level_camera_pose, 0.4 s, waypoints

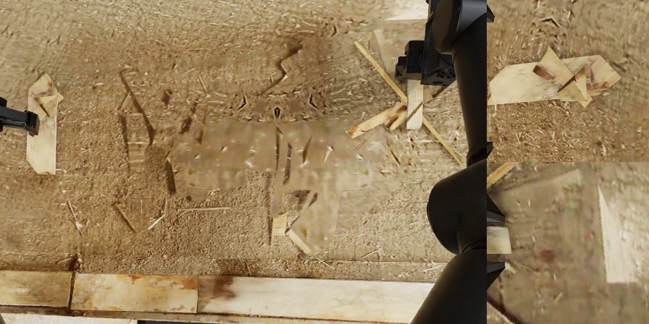R 209 839 360, 2 98 18, 99 0 -13, 41. L -523 756 259, 0 100 0, 100 0 -3, 107. Camera 853, -13 96 24, 99 13 0
R552710340502598518599500487041 L369689315500600500600500497107

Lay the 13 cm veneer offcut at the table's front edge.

R552709340502598518599500488015 L369689315501600500600499497107
